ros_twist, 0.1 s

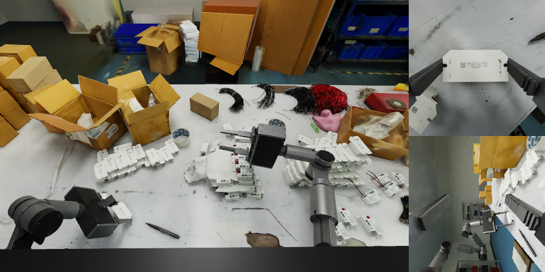R 557 -64 234, 25 97 -1, 1 -1 -100, 76. L 404 291 26, 31 -30 -90, -71 -70 -1, 79. Base. Head 0 48. Camera 144 1 716, 67 0 -75, -1 -100 0

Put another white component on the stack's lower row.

right_twist: {linear: {x: 0.000, y: 0.000, z: 0.000}, angular: {x: 0.00, y: 0.00, z: 0.00}}
right_gripper: {position: 0.076}
left_twist: {linear: {x: 0.001, y: 0.000, z: 0.074}, angular: {x: 0.00, y: 0.00, z: 0.00}}
left_gripper: {position: 0.039}
cmd_vel: {linear: {x: 0.000, y: 0.000}, angular: {z: 0.00}}
head: {pan: 0.00, tilt: 0.00}
